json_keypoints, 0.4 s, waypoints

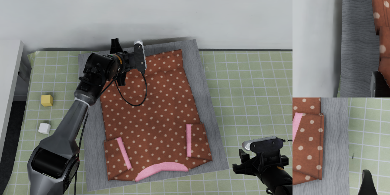R 252 -269 216, 59 11 -80, 19 -98 0, 43. L 540 107 214, 54 -18 -82, -84 -16 -52, 12. Camera 91 23 1005, 38 1 -93, 3 -100 0
{"right": {"points": [181.2, -282.6, 312.2, 245.8, -238.5, 215.9, 257.6, -300.1, 216.1]}, "left": {"points": [475.1, 128.5, 313.1, 526.4, 104.9, 206.1, 553.0, 109.9, 222.3]}}

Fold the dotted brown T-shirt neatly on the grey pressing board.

{"right": {"points": [181.2, -282.7, 312.0, 245.5, -237.9, 215.7, 257.6, -300.6, 215.7]}, "left": {"points": [385.9, 107.8, 393.2, 458.4, 85.2, 299.7, 473.3, 88.4, 312.6]}}
